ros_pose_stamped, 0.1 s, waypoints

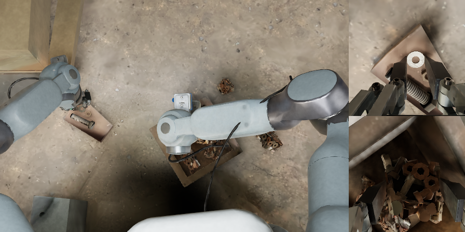R 356 -81 68, 13 -25 -96, -12 -97 23, 62. L 472 270 32, 1 1 -100, 16 -99 -1, 22. Camera 107 20 1450, 21 -2 -98, -10 -99 0
right_pose: {position: {x: 0.3563, y: -0.0808, z: 0.0681}, orientation: {x: 0.989, y: -0.051, z: 0.072, w: 0.122}}
right_gripper: {position: 0.0624}
left_pose: {position: {x: 0.4725, y: 0.2698, z: 0.0325}, orientation: {x: -0.997, y: -0.080, z: -0.008, w: 0.005}}
left_gripper: {position: 0.0218}

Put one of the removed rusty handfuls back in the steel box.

right_pose: {position: {x: 0.3543, y: -0.0806, z: 0.0561}, orientation: {x: 0.989, y: -0.050, z: 0.068, w: 0.123}}
right_gripper: {position: 0.0217}
left_pose: {position: {x: 0.4725, y: 0.2688, z: 0.0327}, orientation: {x: -0.997, y: -0.080, z: -0.008, w: 0.005}}
left_gripper: {position: 0.0000}
